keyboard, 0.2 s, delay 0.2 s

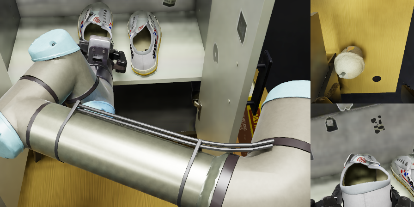R -144 605 734, -10 24 96, 97 23 4, 67. L -512 593 448, -4 89 46, -100 -1 -7, 88. Camera 1001, 0 74 67, 100 0 0

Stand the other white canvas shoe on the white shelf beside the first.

R> f4 w1 x40
